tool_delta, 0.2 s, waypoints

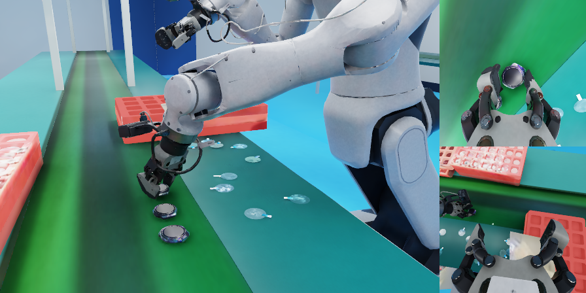R -157 65 1024, -73 56 -39, -48 -2 88, 121. L -138 348 713, -38 90 22, 59 5 81, 46. Camera 366, 0 33 94, 100 0 0

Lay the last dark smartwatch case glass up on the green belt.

R500500500500500500500 L499497504500500500485
